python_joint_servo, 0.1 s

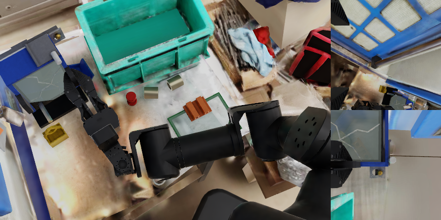R joints -15 -22 42 -89 -15 -9 -68, 573 -238 163, 87 -47 12, -48 -88 2, 12. L joints 136 39 -171 -117 -164 69 47, 265 227 540, 56 -11 -82, -18 -98 1, 108. Camera 178 19 1032, 16 -31 -94, -88 -47 0
right.servo_j([-0.269, -0.387, 0.733, -1.554, -0.260, -0.150, -1.189])
right.gripper.move(0.012)
left.servo_j([2.366, 0.675, -2.978, -2.050, -2.864, 1.203, 0.812])
left.gripper.move(0.108)

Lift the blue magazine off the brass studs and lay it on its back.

right.servo_j([-0.275, -0.390, 0.730, -1.561, -0.253, -0.162, -1.187])
right.gripper.move(0.000)
